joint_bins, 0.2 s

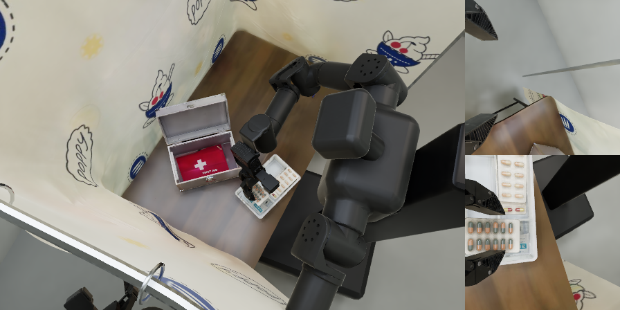R joints -46 -22 79 -112 23 20 89, 209 83 79, -34 16 -93, 44 90 0, 58. L joints -35 80 -10 -92 23 63 -68, 478 553 345, 49 -24 -84, -49 -87 -3, 108. Camera 198 358 1292, 12 -30 -95, -92 -38 0

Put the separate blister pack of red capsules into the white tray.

121 132 134 134 121 125 124 120 128 128 128 128 128 128 128 255
